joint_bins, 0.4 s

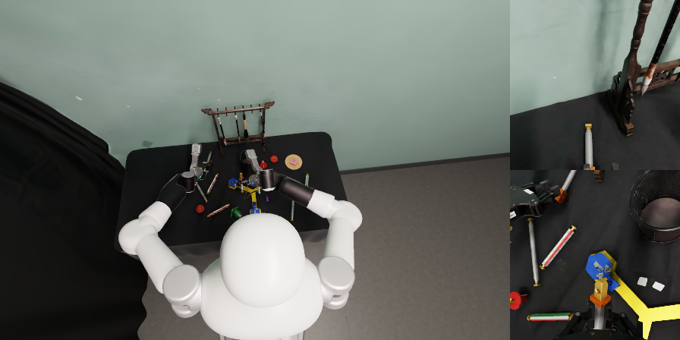R joints 65 23 -75 -86 125 33 -48, 499 64 120, 36 47 -81, 26 -88 -40, 12. L joints -69 42 97 -63 -92 12 7, 655 258 62, 75 -21 -63, -25 -97 2, 27. Camera 0 -2 1267, 44 0 -90, -5 -100 -2

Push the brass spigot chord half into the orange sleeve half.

128 128 128 128 128 128 128 0 129 119 128 145 128 129 123 101
